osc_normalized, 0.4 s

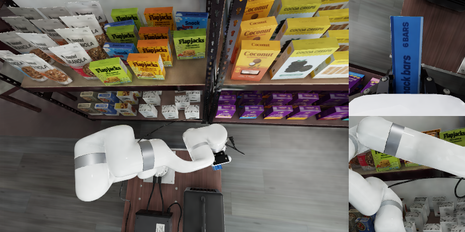R 78 -324 513, -14 -4 -99, -28 96 0, 34. Camera 0 -250 1346, 32 16 -93, 5 -99 -15

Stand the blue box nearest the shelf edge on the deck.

[-0.327, -0.116, -0.335, -0.008, -0.010, -0.322, 0.38]
